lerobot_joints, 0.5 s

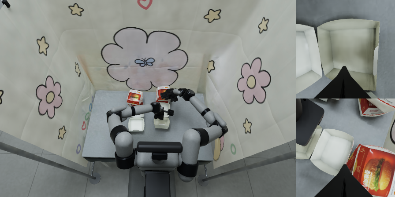R joints -38 45 -41 -100 -8 6 -69, 493 -88 186, 3 48 -88, 92 32 21, 0. L joints -52 18 -76 -95 5 55 -53, 370 -48 92, -14 -18 -97, -99 12 12, 0. Camera -169 44 1326, 51 1 -86, 2 -100 0
{"right_j1.pos": -38.2, "right_j2.pos": 45.1, "right_j3.pos": -41.2, "right_j4.pos": -100.1, "right_j5.pos": -7.6, "right_j6.pos": 5.7, "right_j7.pos": -69.1, "right_grip.pos": 0, "left_j1.pos": -51.8, "left_j2.pos": 18.3, "left_j3.pos": -75.9, "left_j4.pos": -95.4, "left_j5.pos": 5.4, "left_j6.pos": 55.0, "left_j7.pos": -52.9, "left_grip.pos": 0}

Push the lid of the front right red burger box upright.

{"right_j1.pos": -38.6, "right_j2.pos": 42.6, "right_j3.pos": -41.3, "right_j4.pos": -98.8, "right_j5.pos": -8.8, "right_j6.pos": 6.3, "right_j7.pos": -69.2, "right_grip.pos": 0, "left_j1.pos": -45.7, "left_j2.pos": 15.6, "left_j3.pos": -76.3, "left_j4.pos": -91.2, "left_j5.pos": 0.3, "left_j6.pos": 53.3, "left_j7.pos": -50.7, "left_grip.pos": 0}
